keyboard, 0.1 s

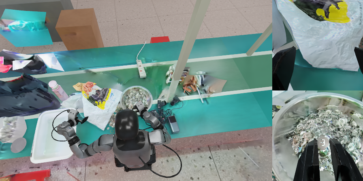R -17 1035 492, -46 45 77, 83 -10 55, 16. L -406 968 386, 37 57 73, 91 -5 -41, 80. Camera 1151, -2 85 52, 100 2 0

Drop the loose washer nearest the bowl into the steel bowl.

R> d3 f6 w1 k2 e1 j1 x7
